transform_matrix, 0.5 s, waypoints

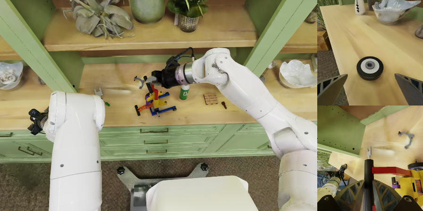R 530 73 220, 28 76 -59, 20 -65 -74, 15. L 485 626 36, 45 73 -51, 86 -52 1, 76. Camera 85 53 809, 50 -2 -87, -5 -100 0
right matrix: 0.939 0.203 0.278 0.530 -0.085 -0.645 0.759 0.073 0.334 -0.736 -0.589 0.220; gripper: 0.015
left matrix: 0.260 0.857 0.446 0.485 0.445 -0.516 0.732 0.626 0.857 0.008 -0.515 0.036; gripper: 0.076

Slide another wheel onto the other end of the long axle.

right matrix: 0.939 0.205 0.278 0.530 -0.084 -0.645 0.759 0.073 0.335 -0.736 -0.588 0.220; gripper: 0.000
left matrix: 0.258 0.856 0.448 0.487 0.435 -0.517 0.738 0.631 0.863 0.005 -0.505 0.033; gripper: 0.075
